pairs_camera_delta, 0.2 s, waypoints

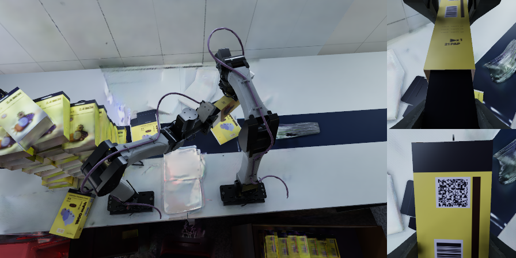R 184 -156 889, 33 19 93, 66 65 -37, 44. L 80 -61 861, 69 -42 59, 69 62 -37, 37. Camera 968, -1 -46 -89

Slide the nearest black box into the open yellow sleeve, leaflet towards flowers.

R: position x=+2 y=+0 z=+0 rotation rx=+0.1 ry=+0.3 rz=+0.3 grip=-10 | L: position x=-1 y=-1 z=-1 rotation rx=+0.3 ry=+0.1 rz=-0.2 grip=+35
